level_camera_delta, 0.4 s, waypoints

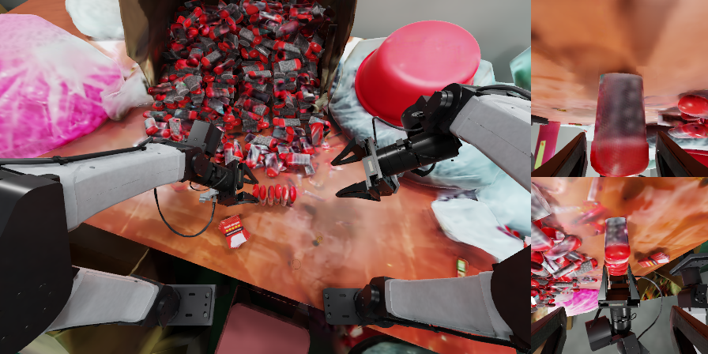R 166 400 203, -72 69 0, -4 -5 -100, 79. L -35 497 210, 71 71 -1, -2 4 100, 53. Camera 555, 0 89 45, 100 0 0

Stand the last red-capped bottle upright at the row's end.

R500500500500500500501 L495491502501500501521
